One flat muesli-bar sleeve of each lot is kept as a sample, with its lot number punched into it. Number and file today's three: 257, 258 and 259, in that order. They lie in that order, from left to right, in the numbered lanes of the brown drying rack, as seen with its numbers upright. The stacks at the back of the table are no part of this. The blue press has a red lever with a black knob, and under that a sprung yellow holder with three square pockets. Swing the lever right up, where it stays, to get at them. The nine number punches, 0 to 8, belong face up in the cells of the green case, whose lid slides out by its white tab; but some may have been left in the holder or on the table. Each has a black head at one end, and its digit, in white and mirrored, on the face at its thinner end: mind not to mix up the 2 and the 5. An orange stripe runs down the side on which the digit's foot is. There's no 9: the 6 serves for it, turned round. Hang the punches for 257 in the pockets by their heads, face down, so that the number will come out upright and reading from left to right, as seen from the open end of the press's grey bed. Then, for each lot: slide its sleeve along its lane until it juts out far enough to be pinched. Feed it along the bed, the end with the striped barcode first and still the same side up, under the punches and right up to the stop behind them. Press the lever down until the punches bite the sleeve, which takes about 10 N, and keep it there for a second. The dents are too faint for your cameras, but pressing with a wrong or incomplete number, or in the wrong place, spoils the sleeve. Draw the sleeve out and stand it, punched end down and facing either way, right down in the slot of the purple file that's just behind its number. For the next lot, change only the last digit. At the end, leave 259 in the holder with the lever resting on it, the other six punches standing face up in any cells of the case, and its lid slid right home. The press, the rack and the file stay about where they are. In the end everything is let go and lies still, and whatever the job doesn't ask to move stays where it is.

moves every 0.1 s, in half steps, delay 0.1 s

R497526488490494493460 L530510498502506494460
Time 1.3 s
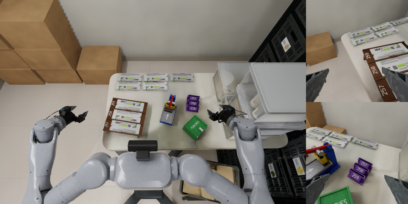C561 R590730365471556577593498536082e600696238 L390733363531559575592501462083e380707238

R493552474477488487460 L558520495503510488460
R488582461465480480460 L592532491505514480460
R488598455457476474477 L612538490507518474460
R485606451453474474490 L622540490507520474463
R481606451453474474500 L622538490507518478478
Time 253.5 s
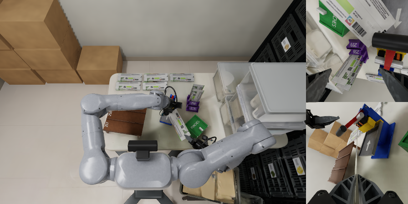C561 R550760332436538567561578514001e597661300 L537744378558576529420547537075e425683342

R574476538503464448500e427408522 L509502512497500490500
R577474550501468448500 L500500508e496518500
R573474556499468446500 L498498504e496512500
R569474562501468446500 L498500504
R564474567499470446500 L498500504
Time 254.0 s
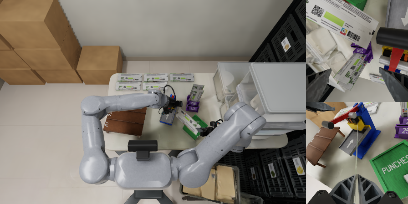C561 R568755342443566549582546535001e578641308 L539744379563573527423552537075e424688342

R558474571497470446500e417464524
R550472573495466448500e419474524
R544468580495466450500
R536470580493464450500
R528472579491462452500
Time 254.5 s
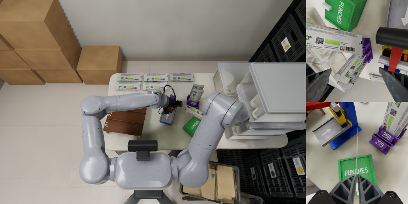C561 R582749359467589532582510557001e557635316 L539744380563573528423553537075e424688342

R520470577488460455500
R514470575486460457500
R504468574484458459500e441520527
R498468570482458461500e449524525
R490466573482456463500
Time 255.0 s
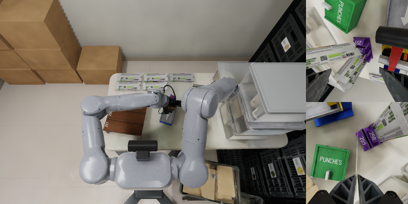C561 R586742377496599513557492582001e540639324 L539744380563573528423553537075e424688342

R488466571480456463500
R484468569480456463500
R482470569480458463500
R485498549487470475500
R489524529493482486500
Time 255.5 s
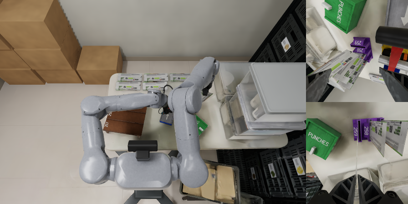C561 R583734393524597500522495597001e529648331 L539744380563573528423553536075e424688342

R496530506496494494500
R496522504e508504504
R500510502e512496499
hold
R502496502
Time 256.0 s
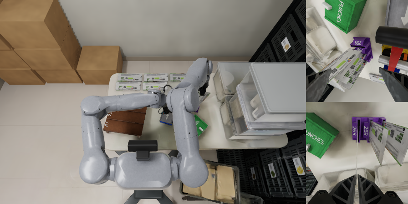C561 R582739395529596498517497598001e528651333 L539744380563573528423553536075e424688342

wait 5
R500512500500500500509
R500526502
R500534498
R500532498
R500518498
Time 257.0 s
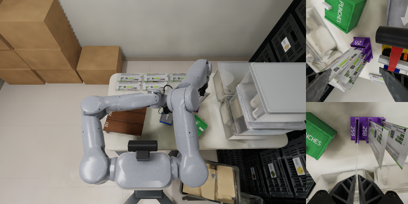C561 R583743396529596499517496599002e528653334 L539744380563573528423553536075e424688342

R500508498
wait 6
R500504498
R498508498
R500512498
R500514498
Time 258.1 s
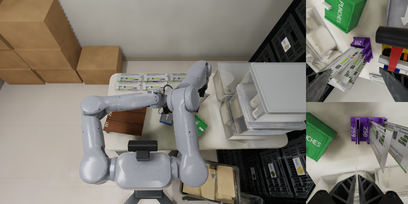C561 R583745396529596499517496598002e529654335 L539744380563573528423553536075e424688342

R500512498
R502508498500498498500
R498508500
R492508500500500494500
R490508503500500494500
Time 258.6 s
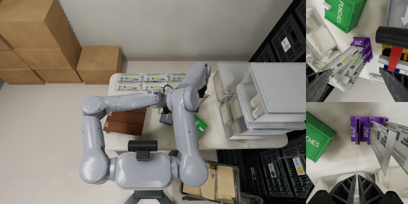C561 R583747396530595499517496598002e528655335 L539744380563573528423553536075e424688342

R492506502e500498498
R492504502498498496500e504498500
R490504505498500496500
R488504507500500496500
R488506505498500494500
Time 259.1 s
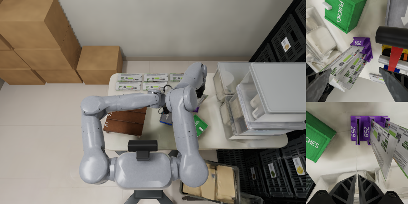C561 R581749396534594498517496598002e527656335 L539744380563573528423553536075e424688342

R490506505
R490508503500498496500
R490508503500498496500
R488508501498498496500e500500500
R488508503498500494500e502498500
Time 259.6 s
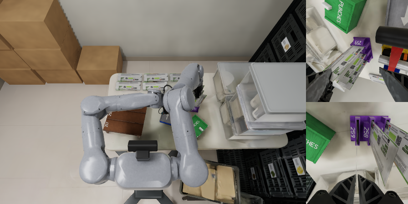C561 R579750397538593497516497599002e525657336 L539744380563573528423553536075e424688342

R490504503
R492506502
R494508500500498498500
R492512502
R492512500500500496500
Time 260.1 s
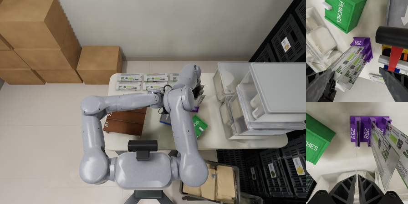C561 R578752397540592496517497599002e525658336 L539744380563573528423553536075e424688342

R494512500
R496512502e510498501
R498512502e514498501
R498508502
R500506502
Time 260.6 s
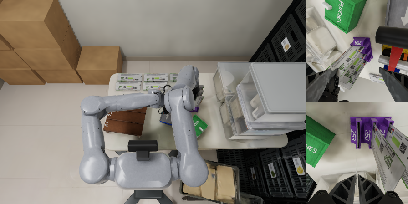C561 R577755397541591496517497599002e526659337 L539744380563573528423553536075e424688342

R500510502
R500508502
R498508502
R498510502
R498508500e510498501
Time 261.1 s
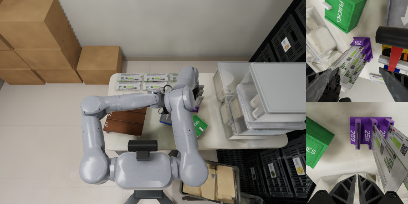C561 R577756397541591496517497599002e526659337 L539744380563573528423553536075e424688342

R500500500
R500500500500500500500
hold
hold
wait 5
R500500500500500500531
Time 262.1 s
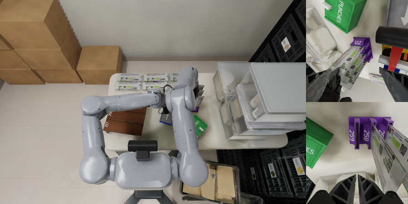C561 R577757397542591496516496599002e527659337 L539744380563573528423553536075e424688342

R500500500500500500531
R500500500500500500519
hold
hold
hold
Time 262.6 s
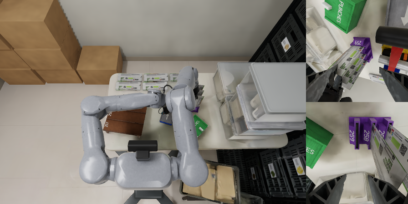C561 R577757397542591496516496599032e527659337 L539744380563573528423553536075e424688342

hold
R492484500
R486470501
R478450503
R472438503
R472432505
R476432507
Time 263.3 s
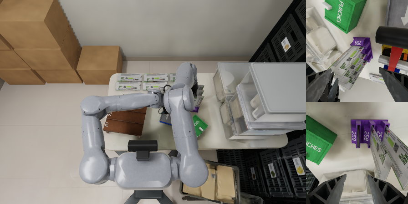C561 R572747397542591496517497599032e525654334 L539744380563573528423553536075e424688342

R482446505e507472484
R486458507e511476487
R492480502
R500492502
hold
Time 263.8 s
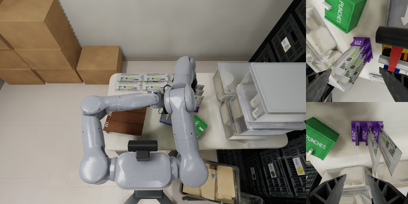C561 R569737398542591496516496599032e525649331 L539744380563573528423553536075e424688342

hold
hold
hold
hold
hold
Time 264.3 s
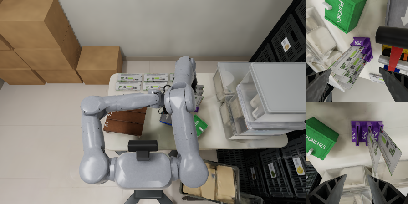C561 R569737398542591496516496599032e525649331 L539744380563573528423553536075e424688342

hold
hold
hold
hold
hold
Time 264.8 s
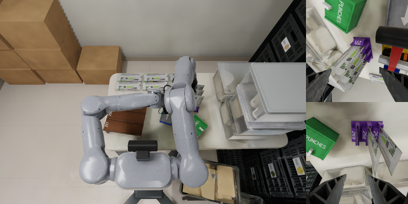C561 R569737398542591496516496599032e525649331 L539744380563573528423553536075e424688342

hold
hold
hold
hold
hold
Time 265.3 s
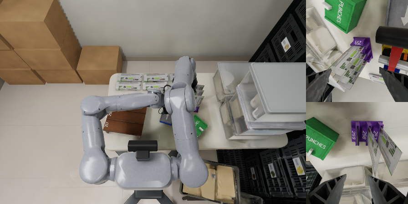C561 R569737398542591496516496599032e525649331 L539744380563573528423553536075e424688342

done
